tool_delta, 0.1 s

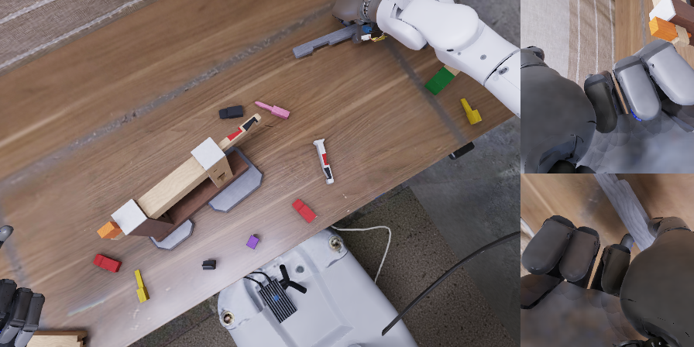R 222 725 514, 24 96 12, 37 2 -93, 22, tips -21 -149 234, -17 -174 233, -4 -138 138, 19 -142 130, 32 -145 124. L -311 407 -1, 44 -15 88, -35 88 33, 62, tips -56 133 232, -54 204 232, -18 138 131, 4 142 127, 22 145 123. Camera 768, 0 98 21, 100 0 0

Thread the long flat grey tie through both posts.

R499497491501499500478t500500500 L500500500500500500502t500500500i500499500l500500500
